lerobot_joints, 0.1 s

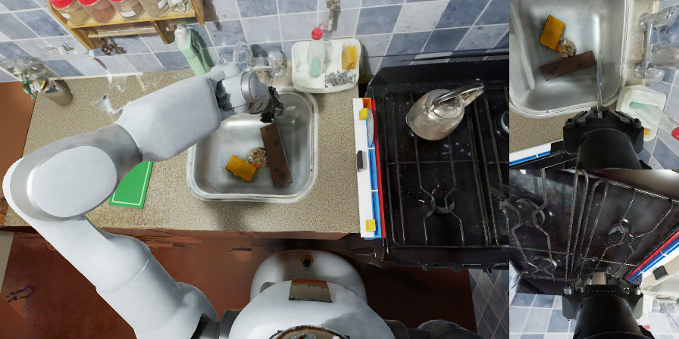R joints -158 40 114 128 -110 36 23, 325 -459 533, 68 17 -71, -25 97 0, 23. L joints 109 71 -54 -97 98 -13 -29, 549 70 548, 28 -28 -92, 96 -2 29, 10. Camera 148 7 1363, 26 16 -95, 3 -99 -16
{"right_j1.pos": -157.6, "right_j2.pos": 39.6, "right_j3.pos": 114.4, "right_j4.pos": 127.6, "right_j5.pos": -110.4, "right_j6.pos": 36.2, "right_j7.pos": 22.8, "right_grip.pos": 23, "left_j1.pos": 108.9, "left_j2.pos": 70.6, "left_j3.pos": -54.3, "left_j4.pos": -97.2, "left_j5.pos": 97.9, "left_j6.pos": -13.0, "left_j7.pos": -29.2, "left_grip.pos": 9}

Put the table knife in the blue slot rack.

{"right_j1.pos": -157.6, "right_j2.pos": 39.6, "right_j3.pos": 114.4, "right_j4.pos": 127.6, "right_j5.pos": -110.4, "right_j6.pos": 36.2, "right_j7.pos": 22.8, "right_grip.pos": 23, "left_j1.pos": 110.3, "left_j2.pos": 70.9, "left_j3.pos": -56.2, "left_j4.pos": -95.8, "left_j5.pos": 94.7, "left_j6.pos": -13.7, "left_j7.pos": -28.1, "left_grip.pos": 0}
